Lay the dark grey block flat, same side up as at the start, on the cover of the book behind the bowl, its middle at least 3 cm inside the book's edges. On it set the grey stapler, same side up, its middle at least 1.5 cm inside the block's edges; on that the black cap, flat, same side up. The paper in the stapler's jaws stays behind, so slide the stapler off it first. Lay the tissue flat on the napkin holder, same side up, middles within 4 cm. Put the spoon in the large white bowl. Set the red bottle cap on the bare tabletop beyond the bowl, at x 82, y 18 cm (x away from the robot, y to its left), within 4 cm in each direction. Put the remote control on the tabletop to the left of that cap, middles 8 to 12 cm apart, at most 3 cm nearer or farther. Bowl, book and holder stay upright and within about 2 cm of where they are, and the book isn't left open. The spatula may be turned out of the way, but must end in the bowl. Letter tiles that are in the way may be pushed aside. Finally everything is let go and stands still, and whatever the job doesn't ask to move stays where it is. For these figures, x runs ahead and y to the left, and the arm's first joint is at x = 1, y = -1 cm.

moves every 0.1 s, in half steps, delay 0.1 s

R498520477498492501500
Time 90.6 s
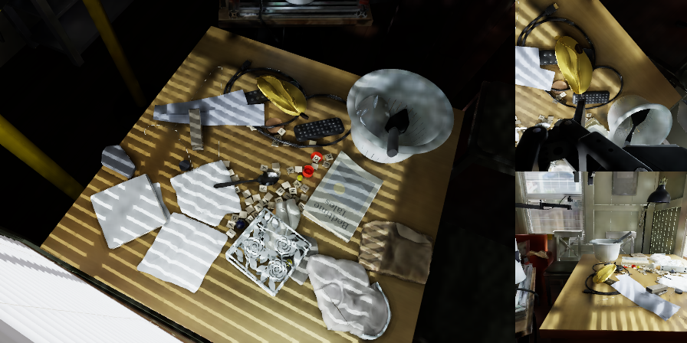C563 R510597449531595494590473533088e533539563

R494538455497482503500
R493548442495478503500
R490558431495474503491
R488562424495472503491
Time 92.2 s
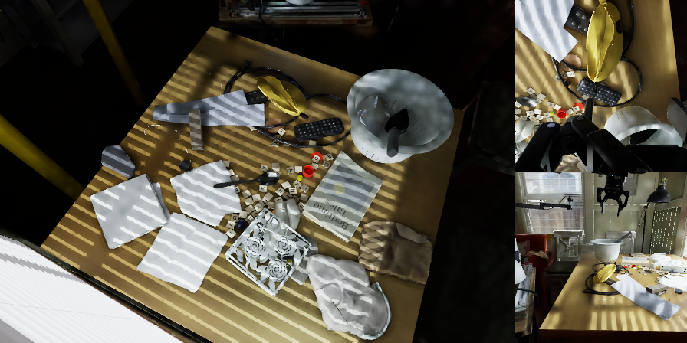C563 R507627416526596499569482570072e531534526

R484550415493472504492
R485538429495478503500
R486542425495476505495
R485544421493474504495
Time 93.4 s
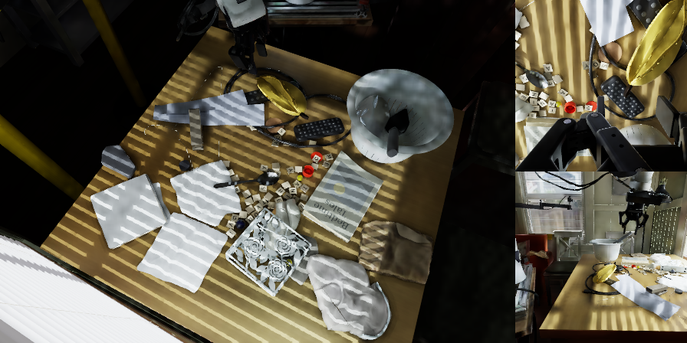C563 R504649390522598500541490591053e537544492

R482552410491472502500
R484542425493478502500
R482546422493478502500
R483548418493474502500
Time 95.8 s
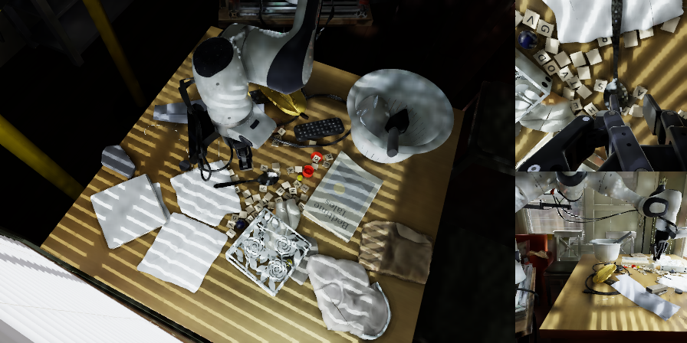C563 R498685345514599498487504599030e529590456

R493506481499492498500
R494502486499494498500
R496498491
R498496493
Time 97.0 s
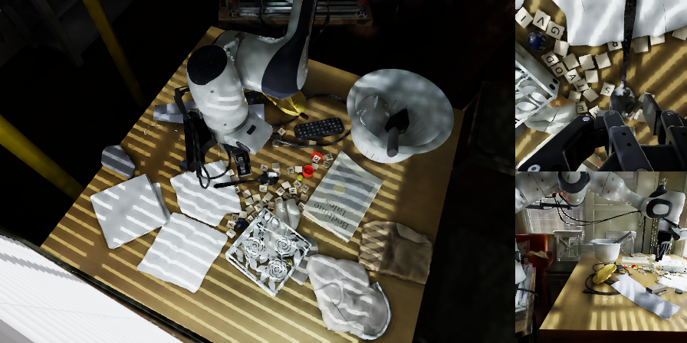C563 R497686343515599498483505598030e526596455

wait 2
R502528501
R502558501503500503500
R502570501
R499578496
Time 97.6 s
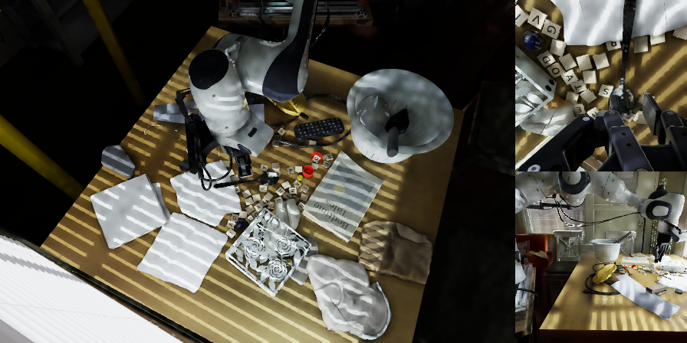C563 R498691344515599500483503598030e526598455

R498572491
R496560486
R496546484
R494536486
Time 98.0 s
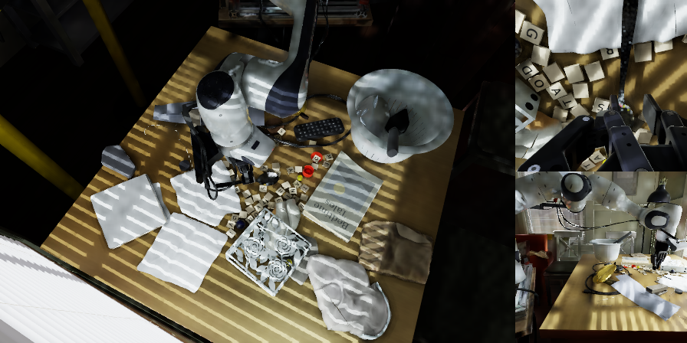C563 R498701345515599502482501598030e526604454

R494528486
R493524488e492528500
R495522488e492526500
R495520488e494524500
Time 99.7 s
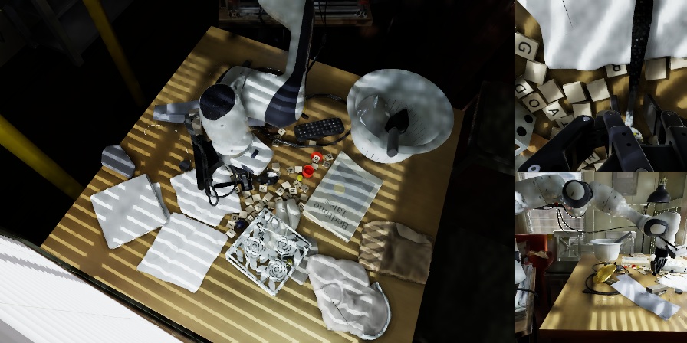C563 R497708343514599499482503598030e525609453

hold
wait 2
R502500501502502499470
R502500501502502499470
R502500501502500499473
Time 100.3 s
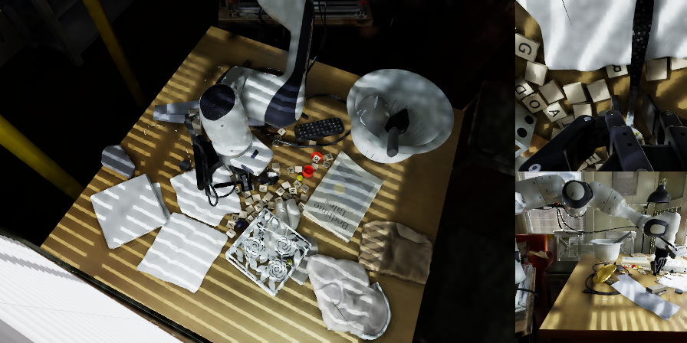C563 R498708343514599499483503599018e525610453

R501500504502500499482
R499498504502500501491
R498498506502500501493
R499498504502500501493
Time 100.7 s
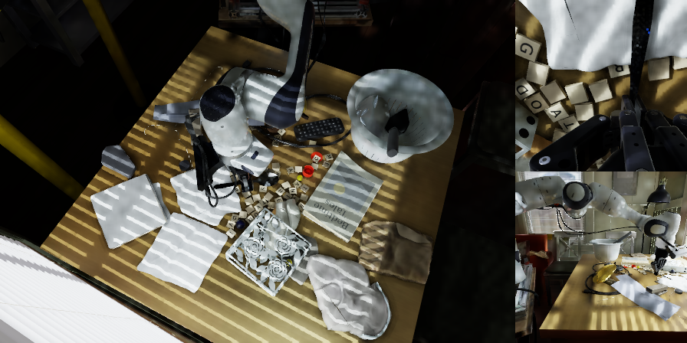C563 R498708343514599499483503599007e525611453

R501498502502500501493
hold
hold
hold
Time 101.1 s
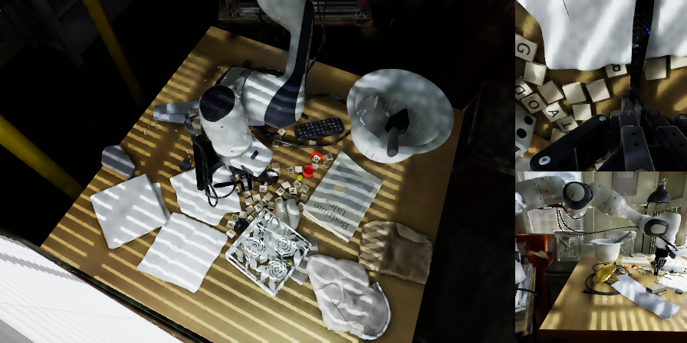C563 R498708343514599500483502599007e525611453

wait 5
R504462501
R510422503499498502493
R534386514499490504493
R558360529498482506493
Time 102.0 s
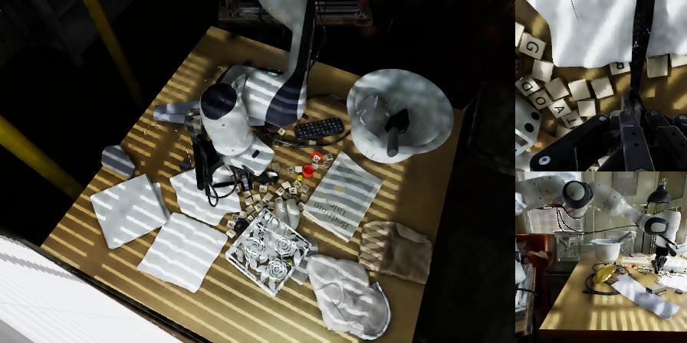C563 R498702341512599498483504598007e528606454

R585356551498474508493
R600360567497466512493
R606372582496462513493
R608380590496460513493
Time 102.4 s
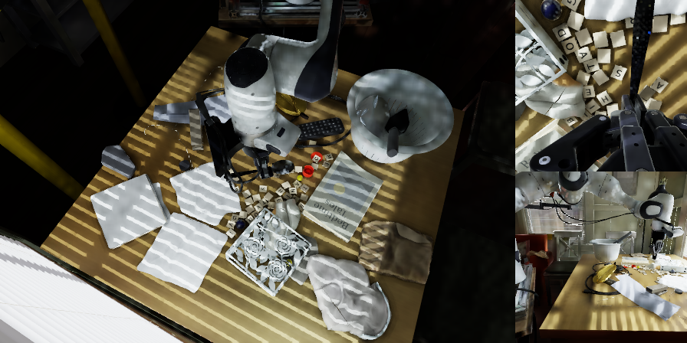C563 R511681341506600496471505596007e537587457

R610392597494460513493
R611398600494458513493
R604418596495460511493
R595436591495462509493
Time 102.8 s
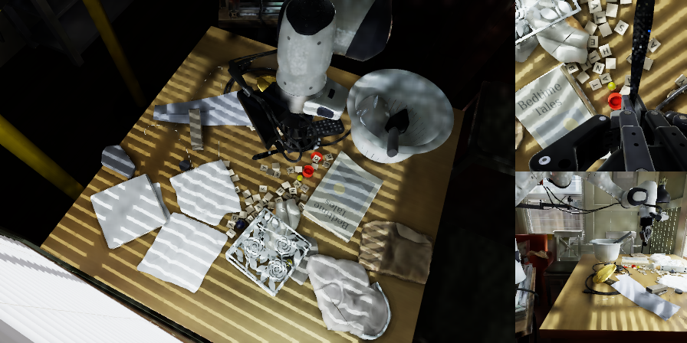C563 R527665348499600494456505590007e547569466

R586450584493466509493
R559470572496472505493
R562478569496472505493
R567480566496470507493
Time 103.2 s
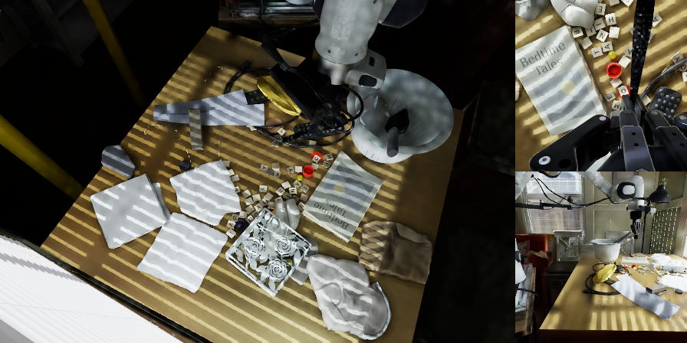C563 R538658354496600492446505584007e553559474

R579478568493468509493
R568482561494472507493
R574486562494472507493
R575490565494474507493
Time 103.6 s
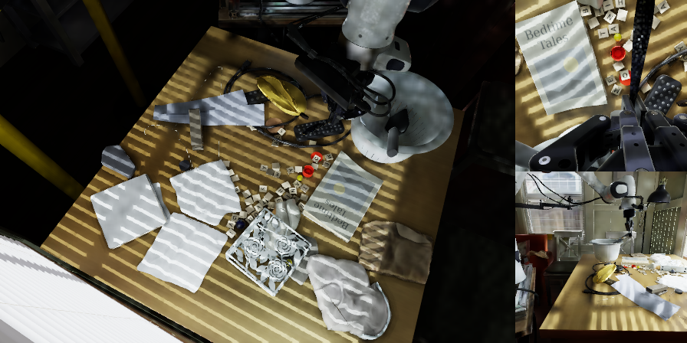C563 R549655358493599489437504578007e556554480

R585492567493472509493
R572496562494478507493
R576498563494478507493
R578500563494476507493
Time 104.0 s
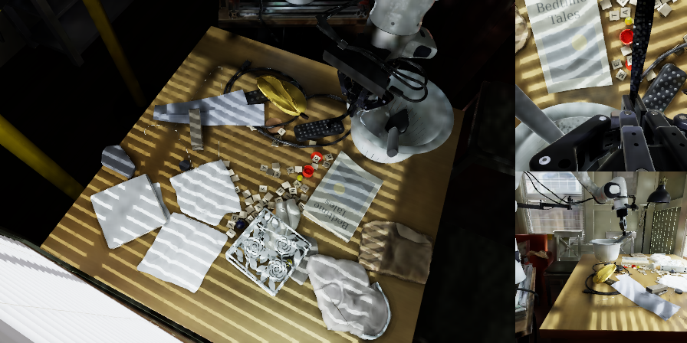C563 R560655363490599486430503571007e558551485

R587502566494474507493
R573502560495478505493
R578502561495478505493
R580502562495476505493
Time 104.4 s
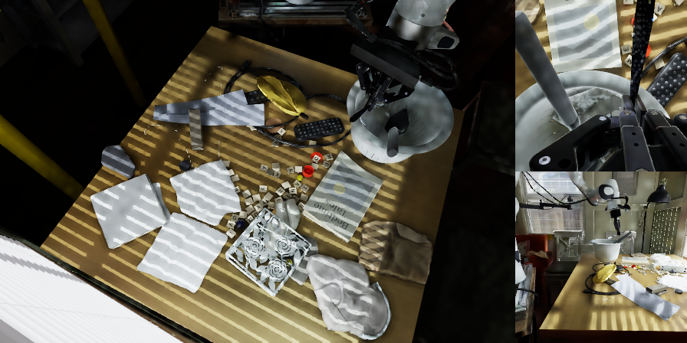C563 R570655367487598483424501564007e561549488

R589504567494474507493
R574504560495478505493
R569524559495480503493
R562542555495480503493
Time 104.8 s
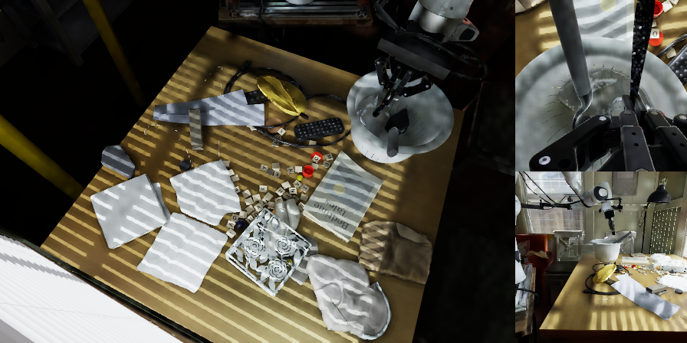C563 R581656371485597480418500558007e563548491

R551548549495482503493
R540566544496486501493e498498501
R530582535498490501493e501508488
R520578526498492499493
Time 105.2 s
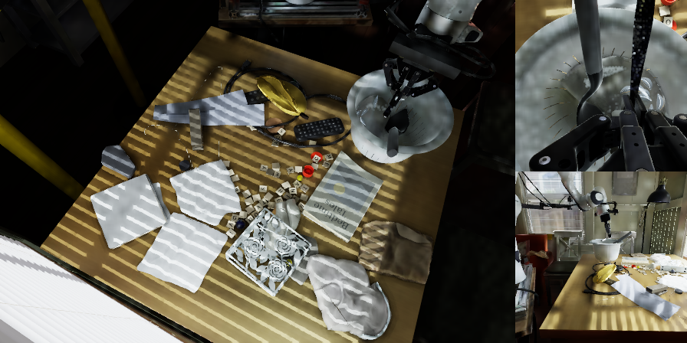C563 R587664375485596478416499554007e565549490

R515586521498492499493
R514586518499492498493
R513572520499492498493
R515562521499492498493
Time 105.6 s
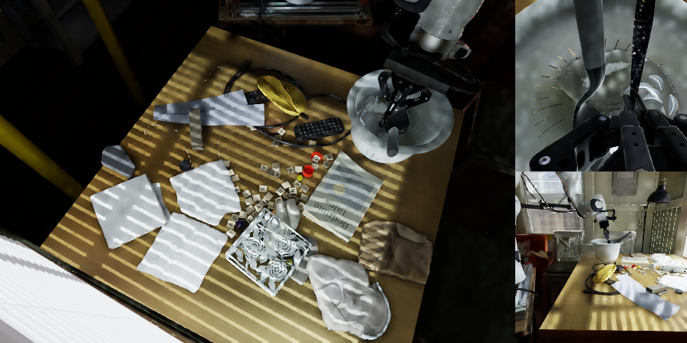C563 R587676375484596478416499554007e567552487

R517554521499492498493
R517536521499492498493
R517536521499492498493
R517534521499492498493
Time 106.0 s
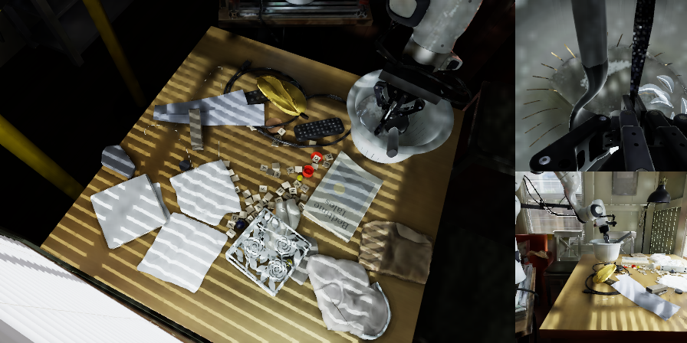C563 R587682375484596478416498554007e569555484

R514536523499492498493
R514528523499492498493
R512526522499492498493
R512524522499492498493
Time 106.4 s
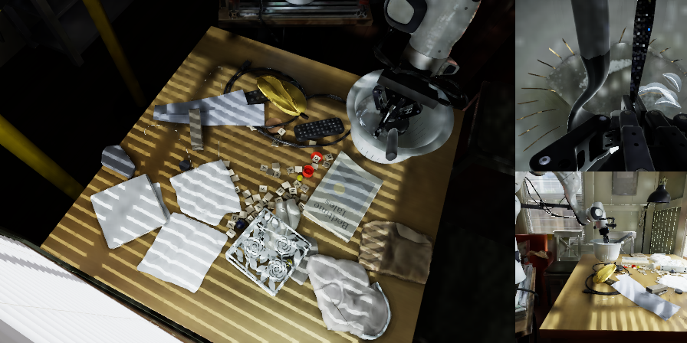C563 R588686376484596478416498554007e570557482

R514524523499492496493
R514524523499492496493
R514526523499494496493
R512522522501494496493
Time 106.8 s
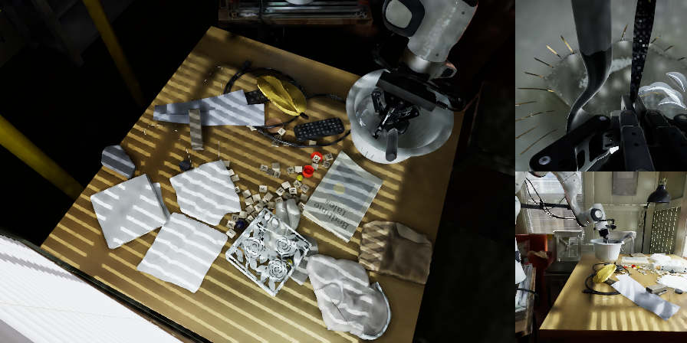C563 R588689376484596477416499554007e571558482

R512516522501494498493
R513510520499492496493
R514506518499492496493
R514504518499492496493
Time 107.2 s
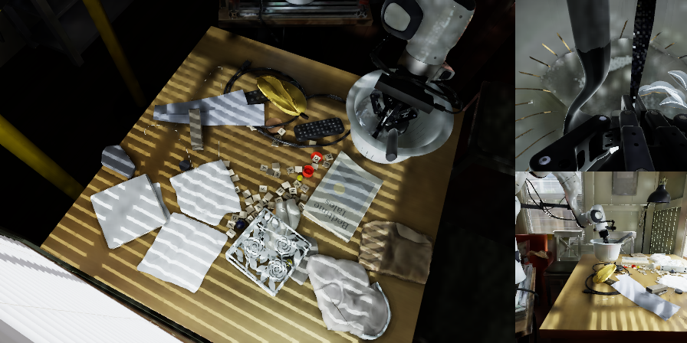C563 R588690376484596478416498554007e571559481

R513504520499492496493
R511504520501494498493
R505500518
R503494513
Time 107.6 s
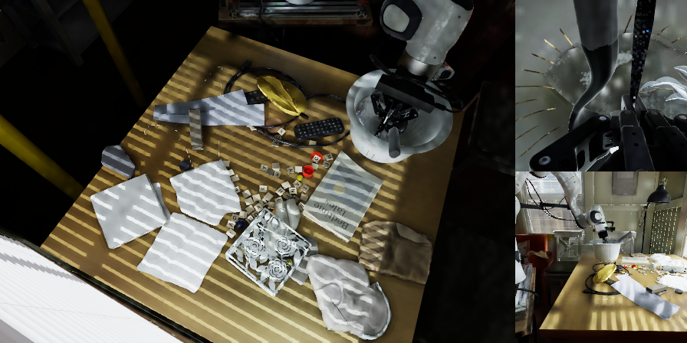C563 R589692377485596477415499552007e571559481

R503492511
R502490509
R499492504
R498496501
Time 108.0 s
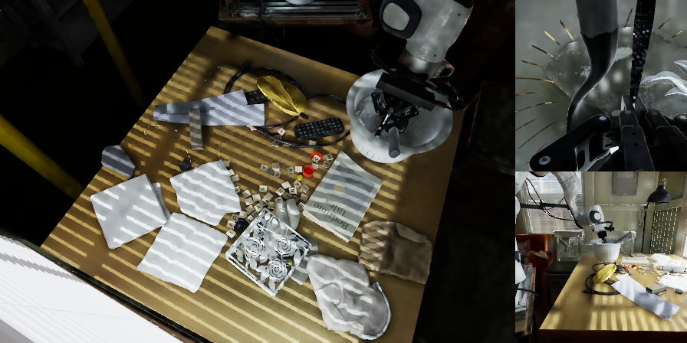C563 R590691378486596477414500551007e570558481

hold
hold
hold
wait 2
R499502498500500500515
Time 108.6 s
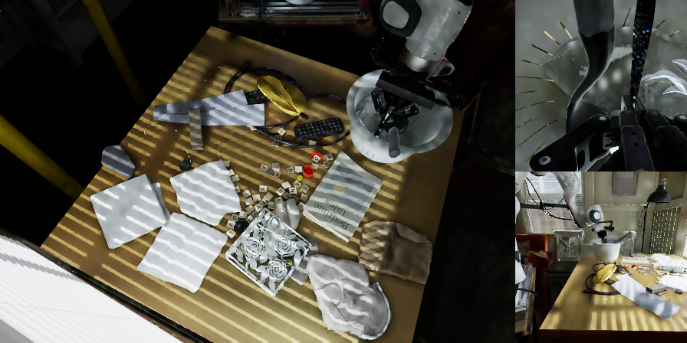C563 R590691379486596477414500552007e570557482

R499502498500500500515
R499502498500500500515
R501502498500500500507
hold
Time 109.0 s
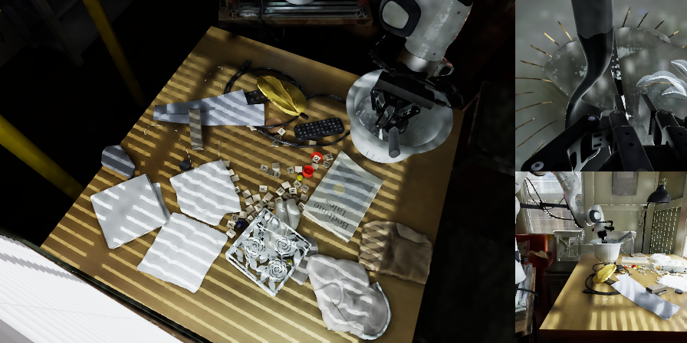C563 R589691379486596477414500552022e570557482

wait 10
R501466498
R501432498
R500396500
R499368504
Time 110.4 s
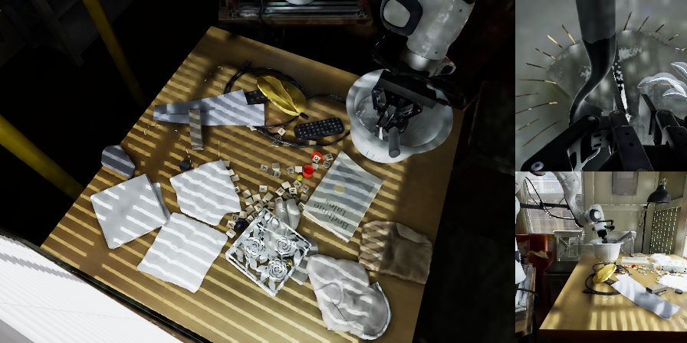C563 R590686377486596477415501552022e568555484

R488358505502502499500
R478358504505504495500
R456388494512510487500
R436418482517518478500
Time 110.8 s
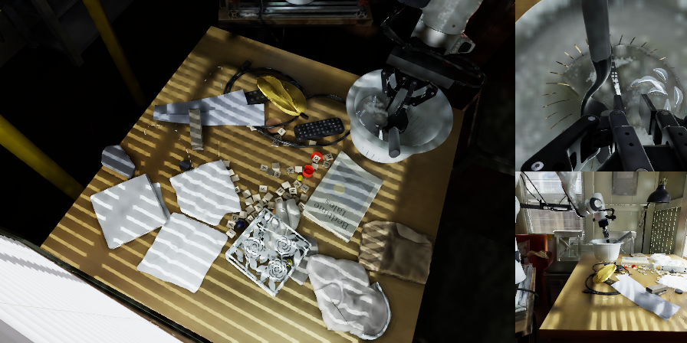C563 R588667376487597478417502555022e563549489

R441452481515516477500
R437472474518518474507
R442484471519522470507
R461490475515516475506
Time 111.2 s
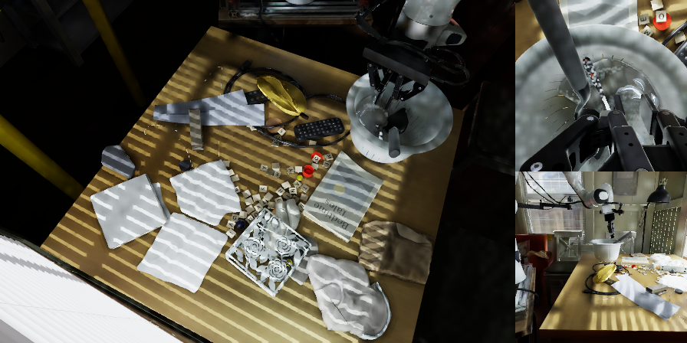C563 R576660373497599486424507565030e558548489

R456492465516518473500
R451496459518520472500
R466498466515516477500
R457504459516518473506
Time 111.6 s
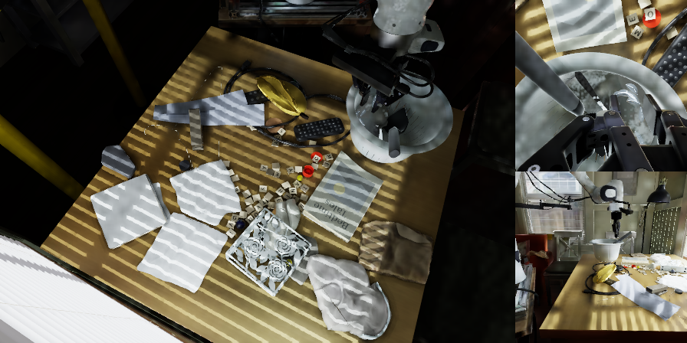C563 R567659369508599493434510574030e553550484

R456510457517522469506
R451522453518524464508
R444530449519528462500
R446544449521528460506
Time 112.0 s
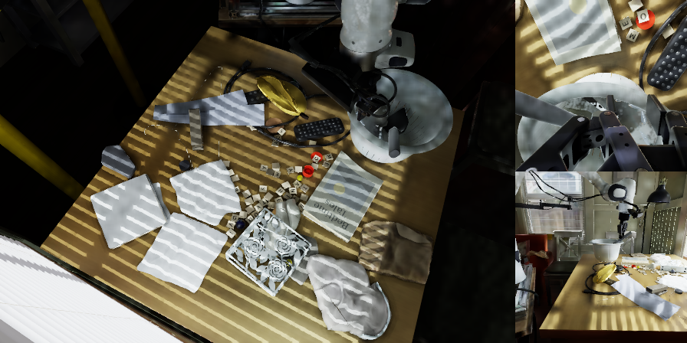C563 R559661364523597500447513584039e548556477

R450552449521528460500
R458564451520528460506
R462572452519528462500
R478554461512518472500
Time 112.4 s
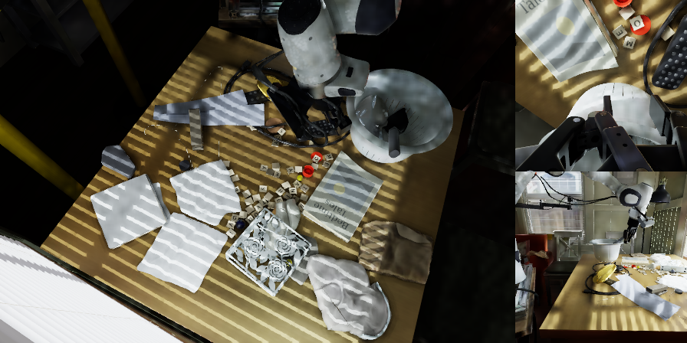C563 R549670360541591505464511593046e541565468

R480556461512520472500
R482556462513522468500
R489542466511520474500
R481548465513522475507
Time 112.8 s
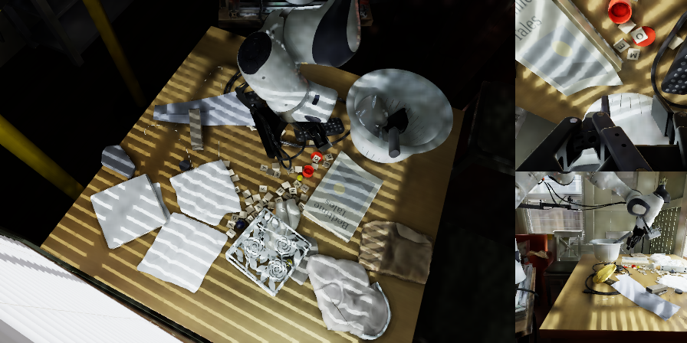C563 R545679357552585506475509596046e534576462

R480548467513522475507
R483544466513522475505
R489532472510516480500
R491528473509514484500
